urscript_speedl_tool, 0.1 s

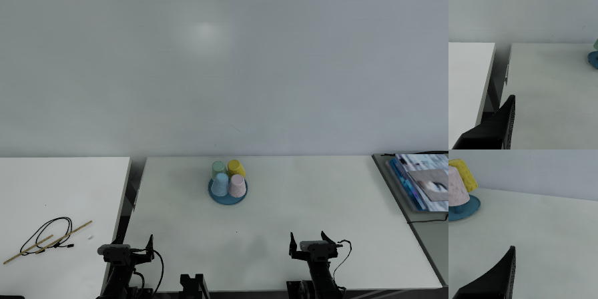R 298 807 280, 3 36 93, 100 -9 1, 100. L -299 793 263, -2 37 93, 100 3 1, 100. Camera 940, 0 77 64, 100 -1 0

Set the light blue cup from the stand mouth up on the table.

speedl(in_tool([0.000, 0.000, 0.000, 0.00, 0.00, 0.00]), a=5) # right
rq_move(0) # right
speedl(in_tool([0.120, 0.008, -0.017, -0.03, -0.18, 0.00]), a=5) # left
rq_move(0) # left
